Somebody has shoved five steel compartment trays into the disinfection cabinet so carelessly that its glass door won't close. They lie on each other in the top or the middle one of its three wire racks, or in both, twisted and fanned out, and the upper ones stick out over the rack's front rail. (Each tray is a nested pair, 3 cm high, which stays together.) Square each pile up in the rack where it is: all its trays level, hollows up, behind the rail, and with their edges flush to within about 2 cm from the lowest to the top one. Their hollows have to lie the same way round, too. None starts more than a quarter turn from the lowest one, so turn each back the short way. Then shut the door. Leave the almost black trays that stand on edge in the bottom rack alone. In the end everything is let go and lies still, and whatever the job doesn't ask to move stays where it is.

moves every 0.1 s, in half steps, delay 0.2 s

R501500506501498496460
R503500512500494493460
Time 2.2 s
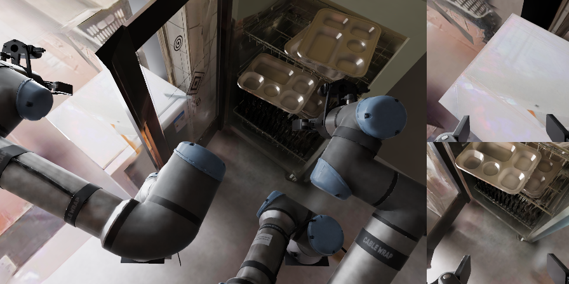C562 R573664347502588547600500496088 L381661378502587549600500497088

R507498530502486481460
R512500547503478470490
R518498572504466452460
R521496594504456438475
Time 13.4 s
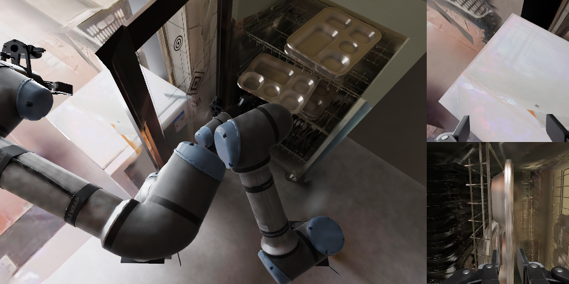C562 R545729424569513572509401510026 L381661378502587549600500497088

R507500508
R515500516
R520500523
R527500528
R530500530
R525500527
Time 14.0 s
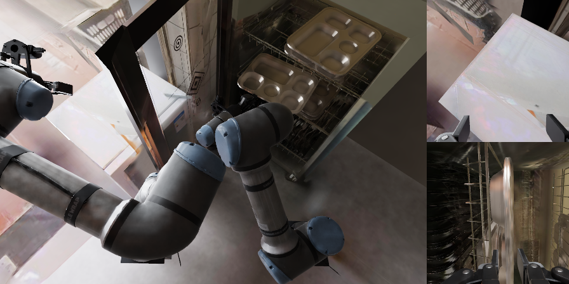C562 R547729426569513571509401510026 L381661378502587549600500497088

R521500521
R513500515499500502475
R508500509499500502475
R504498505500500500475
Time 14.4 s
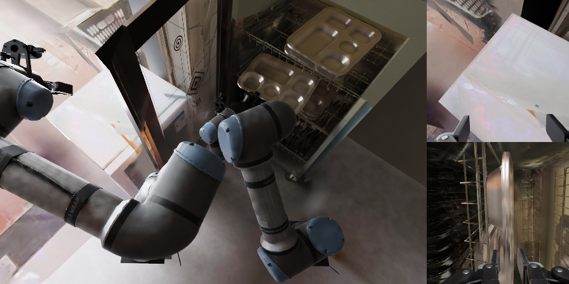C562 R550729429569513571509401510026 L381661378502587549600500497088

R500496503
R504492498500496500488
R508492493500494500491
R518494483500488500491
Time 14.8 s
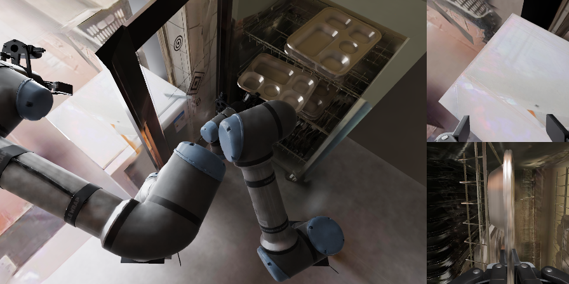C562 R551729430569514571509401510009 L381661378502587549600500497088

R526494472500480500491
R539494462500472500491
R549494452500466500491
R556494450500462500491
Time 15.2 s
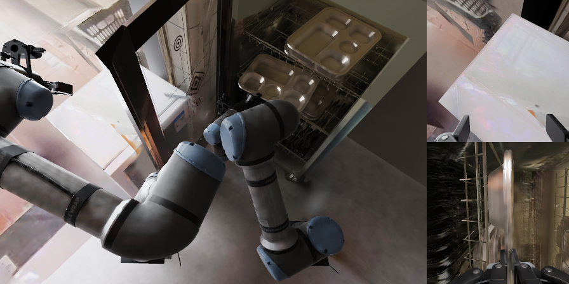C562 R553729428565514575509401511009 L381661378502587549600500497088

R562494449502458501491
R561494453502458501491
R561494456502460501491
R557494461500462500491
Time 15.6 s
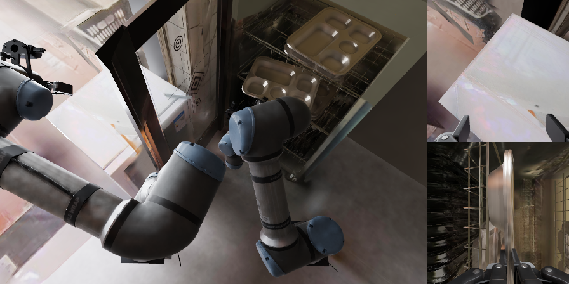C562 R559729423554514583508401512009 L381661378502587549600500497088

R555494467501464498491
R553494470501466498491
R551494476501466498491
R549494479502468501491
